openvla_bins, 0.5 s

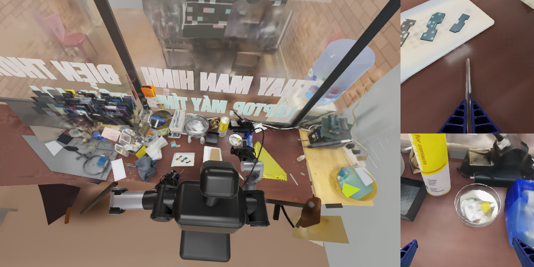R 296 95 1259, -7 -42 91, 100 -8 4, 103. L -170 331 1337, 51 -30 81, 79 54 -29, 6. Camera 1345, 0 -47 -88

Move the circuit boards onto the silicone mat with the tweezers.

128 128 128 128 128 128 255 127 125 120 127 127 128 100
